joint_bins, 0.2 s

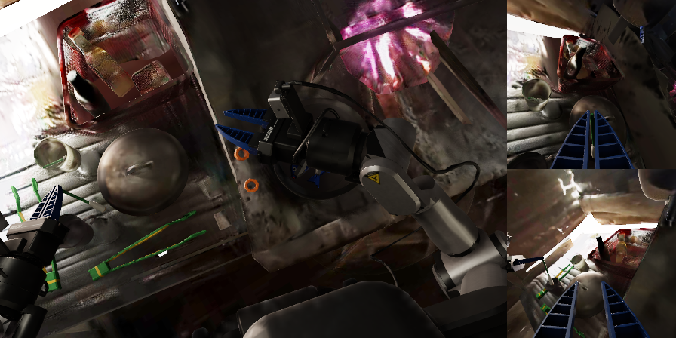R joints -12 -30 10 -124 117 -49 84, 428 -23 249, 59 76 -27, 67 -64 -37, 30. L joints 18 77 -5 -112 -37 -7 -40, 423 325 174, 81 -42 -41, -19 -85 49, 6. Camera 183 9 1001, 19 -7 -98, -32 -95 0

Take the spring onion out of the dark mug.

128 128 128 128 128 128 128 76 83 148 90 122 125 128 118 0
